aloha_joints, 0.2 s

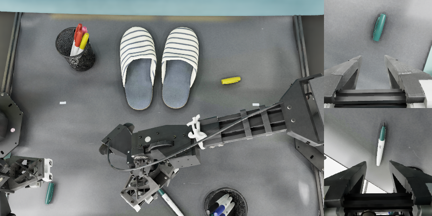R joints 10 31 -13 20 77 45, -151 -10 87, -32 -13 -94, 73 -66 -16, 32. L joints -38 -23 53 1 50 42, -137 281 96, -9 -14 -99, -18 98 -12, 32. Camera -159 -21 784, 28 1 -96, 2 -100 -1
[-0.656, -0.402, 0.933, 0.019, 0.871, 0.727, 0.49, 0.178, 0.533, -0.222, 0.354, 1.345, 0.781, 0.49]

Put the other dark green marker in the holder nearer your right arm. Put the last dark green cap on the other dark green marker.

[-0.707, -0.299, 0.870, 0.013, 0.873, 0.782, 0.50, 0.173, 0.601, -0.282, 0.360, 1.413, 0.829, 0.49]
